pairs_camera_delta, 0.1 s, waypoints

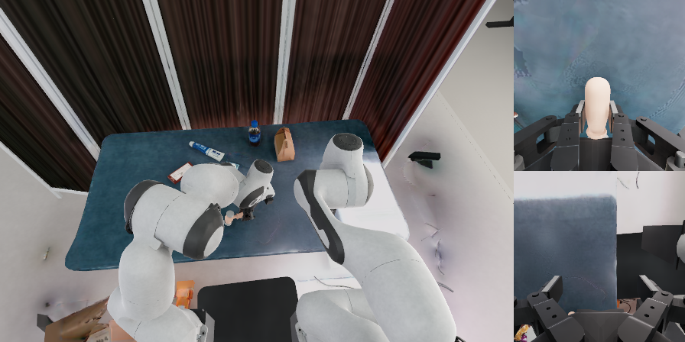R 220 110 948, 1 56 83, 5 83 -56, 85. L -59 186 1209, -25 62 74, 36 77 -52, 26. Camera 1151, 0 -56 -83

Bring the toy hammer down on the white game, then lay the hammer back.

L: position x=-1 y=-10 z=-19 rotation rx=-0.2 ry=+0.1 rz=+0.0 grip=-26
